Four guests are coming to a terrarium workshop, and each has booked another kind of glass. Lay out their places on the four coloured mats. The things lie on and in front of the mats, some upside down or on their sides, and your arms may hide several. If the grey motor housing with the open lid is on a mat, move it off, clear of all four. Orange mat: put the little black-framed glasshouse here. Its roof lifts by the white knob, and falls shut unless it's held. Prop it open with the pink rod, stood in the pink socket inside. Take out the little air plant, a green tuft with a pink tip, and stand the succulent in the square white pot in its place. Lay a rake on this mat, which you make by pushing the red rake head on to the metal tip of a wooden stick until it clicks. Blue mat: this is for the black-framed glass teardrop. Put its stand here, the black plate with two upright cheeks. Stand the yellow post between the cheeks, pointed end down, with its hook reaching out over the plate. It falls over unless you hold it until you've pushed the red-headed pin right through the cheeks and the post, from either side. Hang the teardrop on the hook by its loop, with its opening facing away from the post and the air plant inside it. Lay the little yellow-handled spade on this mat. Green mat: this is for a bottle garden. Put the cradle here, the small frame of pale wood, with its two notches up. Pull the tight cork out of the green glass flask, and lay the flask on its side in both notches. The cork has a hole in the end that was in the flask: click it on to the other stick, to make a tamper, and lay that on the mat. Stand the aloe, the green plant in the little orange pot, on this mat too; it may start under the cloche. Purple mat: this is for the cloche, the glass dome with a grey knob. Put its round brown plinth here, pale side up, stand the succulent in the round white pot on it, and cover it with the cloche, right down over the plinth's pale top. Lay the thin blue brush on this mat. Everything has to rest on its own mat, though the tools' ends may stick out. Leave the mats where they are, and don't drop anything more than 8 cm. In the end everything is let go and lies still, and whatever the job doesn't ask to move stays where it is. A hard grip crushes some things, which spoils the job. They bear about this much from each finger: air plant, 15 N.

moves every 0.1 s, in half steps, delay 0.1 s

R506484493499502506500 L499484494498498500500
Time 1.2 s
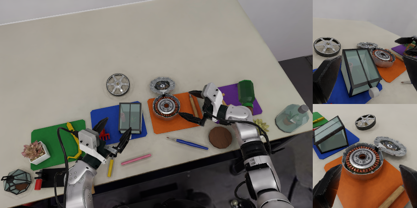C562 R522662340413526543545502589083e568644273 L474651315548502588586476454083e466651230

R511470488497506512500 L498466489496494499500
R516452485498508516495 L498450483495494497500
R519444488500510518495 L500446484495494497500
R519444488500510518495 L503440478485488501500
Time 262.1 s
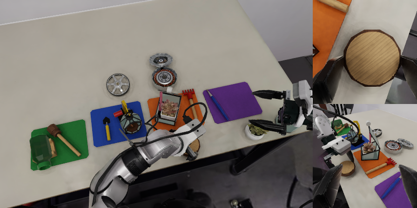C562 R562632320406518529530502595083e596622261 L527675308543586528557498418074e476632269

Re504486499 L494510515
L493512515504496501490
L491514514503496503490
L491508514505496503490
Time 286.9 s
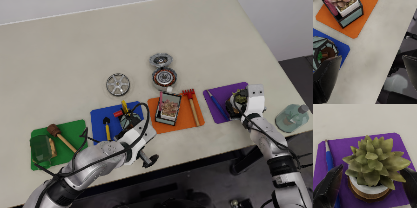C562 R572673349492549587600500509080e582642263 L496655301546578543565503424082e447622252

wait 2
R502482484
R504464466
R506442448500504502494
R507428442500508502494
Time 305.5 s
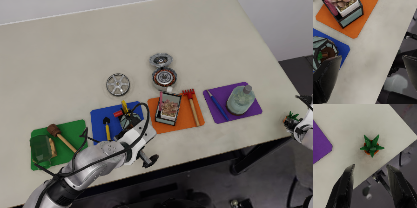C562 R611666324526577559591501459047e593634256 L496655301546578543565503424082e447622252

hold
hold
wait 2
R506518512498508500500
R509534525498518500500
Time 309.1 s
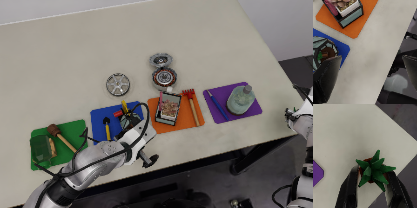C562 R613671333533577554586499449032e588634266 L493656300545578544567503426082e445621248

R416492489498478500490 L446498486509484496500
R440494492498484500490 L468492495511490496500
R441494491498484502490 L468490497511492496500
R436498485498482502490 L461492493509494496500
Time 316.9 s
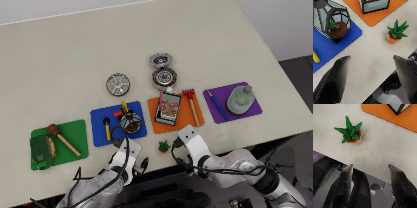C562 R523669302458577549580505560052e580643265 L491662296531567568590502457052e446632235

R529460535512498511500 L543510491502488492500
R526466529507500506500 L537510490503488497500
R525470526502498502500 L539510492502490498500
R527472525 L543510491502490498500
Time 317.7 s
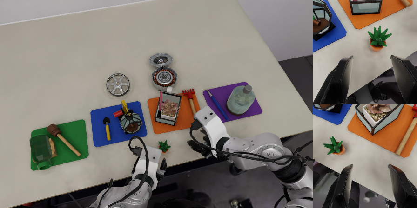C562 R530659310453573550577506564052e587634268 L502665295522564574596499472051e457644237

R515488514 L522504495
R517488514500500500500 L522504495500498500500
R518488512 L522504495500496500500
R516492512 L517502496
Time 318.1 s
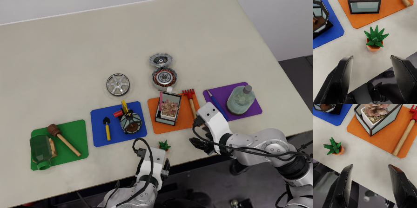C562 R531657311451573548575507565052e587632269 L504666295519564575597500475051e459646237

R514496511 L513500495
R510496509 L510500494
R510498509 L512498494
R510498509 L512498494
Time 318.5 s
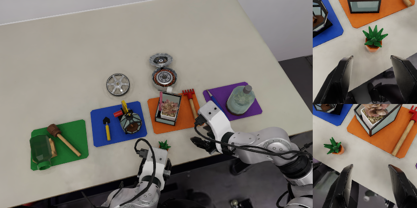C562 R531657311451573548575507565052e588632269 L504667295518564575597500476051e460647237

R510498509 L512498494
R507500506 L509498496
R505500503 L507496497
R503500503 L504498499
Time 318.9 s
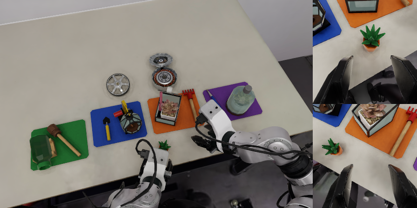C562 R532656312452573549576507565052e588632269 L505667295519564575597500475051e460647237

hold
hold
hold
L503512515
L507524530500502500500
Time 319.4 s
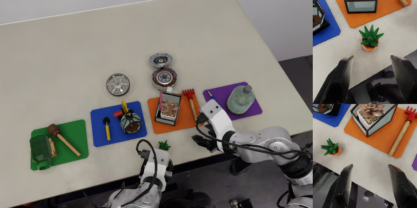C562 R532656312452573549576507564052e588632269 L506667296520563575597499475051e461647238

L507536541500502502495
L505538542500502502495
L504534538
L502530535
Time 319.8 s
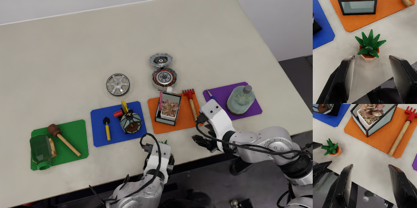C562 R532656312452573549576507564052e588632269 L507672302521563574596500473046e463647241

L503526531
L502522527
L500514518
L498506510
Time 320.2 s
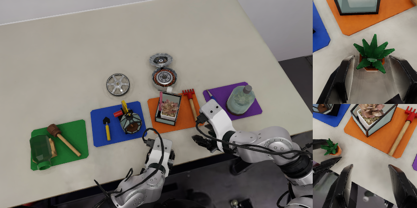C562 R532656312452573549576507564052e588632269 L508677306520564574596500473046e464648243

L499500506500500500460
L499498504502500500460
L499498504502500500468
L499498504500500500471
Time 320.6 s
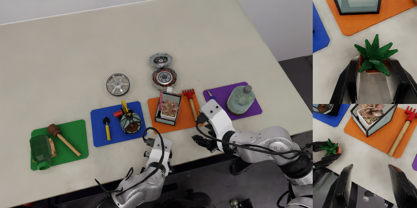C562 R532656312452573549576507564052e588632269 L508677306520564574596500473030e464648243

L499500504500500500471
L500500502500500500471
L500492500
L500486500
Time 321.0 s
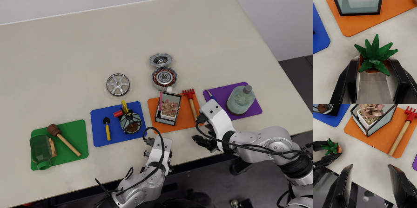C562 R532656312452573549576507564052e588632269 L508677306520564575596501473030e464647244

L500468500
L502452498
L502462498
L503480497
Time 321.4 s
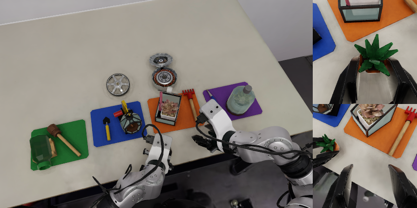C562 R532656312452573549576507564052e588632269 L508671307520563575596501474030e464647245

L502494498
L502496500
hold
hold
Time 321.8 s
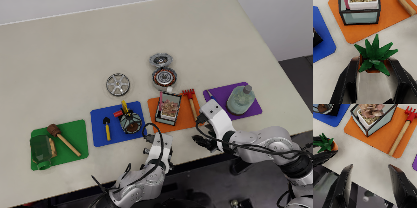C562 R532656312452573549576507564052e588632269 L508670307520563575596501473030e463646245

L472488496498494502490
L445478491495488503490
L425470487493486503490
L447480488494490501490
L445482489494488499490
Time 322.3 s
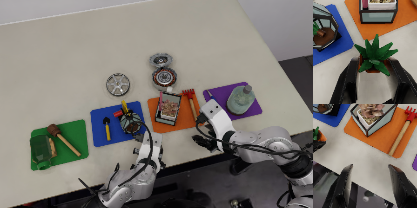C562 R532656312452573549576507564052e588632269 L497666305513566574598502480030e459644244

L436484492494486499490
L417482493494482501490
L444486495496488499490
L442490501496488499490
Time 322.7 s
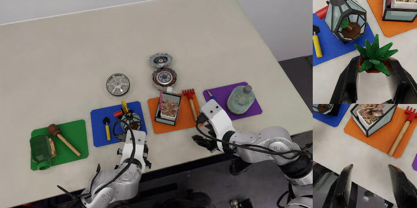C562 R532656312452573549576507564052e588632269 L486663304507568573599502488030e454641241

L433492505496486499490
L414492507496482501490
L437496506496486499490
L436498512498488500490
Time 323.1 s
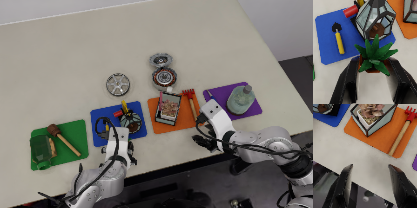C562 R532656312452573549576507564052e588632269 L475662305501569572600503496030e450637238

L430498519500488498490
L409498522502484500490
L430498519502486502490
L429496525502486500490
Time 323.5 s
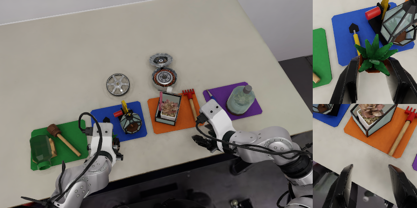C562 R532656312452573549576507564052e588632269 L465662308498569572600501501030e447634237

L425496530502486500490
L408494536504482501490
L430494527504486501490
L430496529506486501490
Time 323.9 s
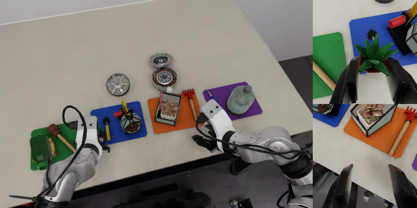C562 R532656312452573549576507564052e588632269 L454662314495569572600500508030e446631239

L424498536506486501490
L410500543506482501490
L428502529503484503490
L431514525503482503490
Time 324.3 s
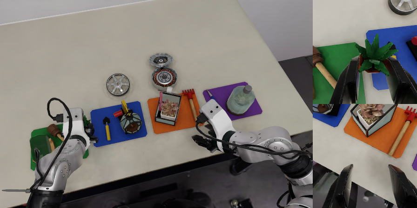C562 R532656312452573549576507564052e588632269 L444662319490567574599499514030e446630242

L434520528505482503490
L429522531507480504490
L445514516505486503490
L461520508503490503490
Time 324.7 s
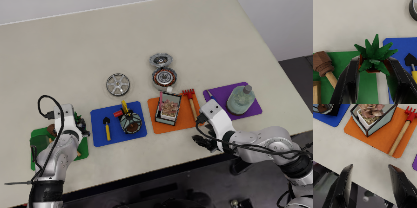C562 R532656312452573549576507564052e588632269 L436667324484565574597498523030e448630246

L474522504503494505490
L478520505501496504490
L481516502
L484516500
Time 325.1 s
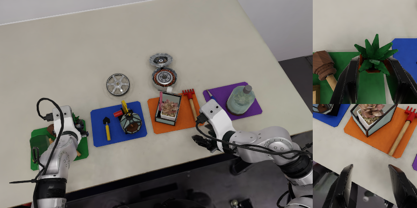C562 R532656312452573549576507564052e588632269 L434671324483565574597499524030e449632247

L487514501
L486514499
L486508499
L488510499
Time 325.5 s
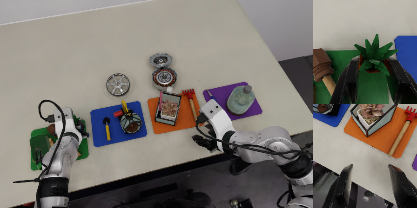C562 R532656312452573549576507564052e588632269 L434673325482565574597499524030e450633248

L488512499
L488514499
L486508497
L488500497
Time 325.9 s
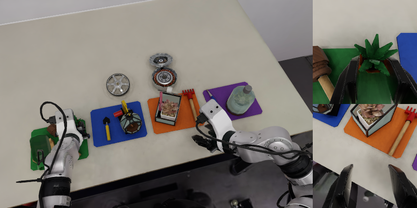C562 R532656312452573549576507564052e588632269 L434676325482565574597498524030e451633248

L488498497
L488496497
L488496499502498502522
L488496499502498502522
L490496500502498502518
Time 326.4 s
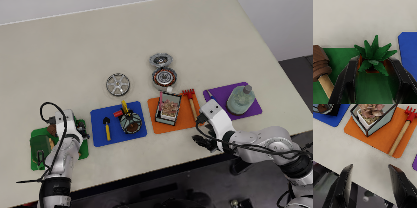C562 R532656312452573549576507564052e588632269 L434675325482564575597499525047e451633248

L494500499
L496500499
hold
hold
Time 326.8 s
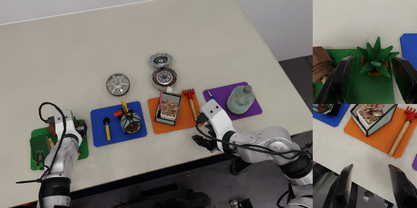C562 R532656312452573549576507564052e588632269 L433675325481564575597499525050e450633247

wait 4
L504494484
L507490469
L518482459
L526476459
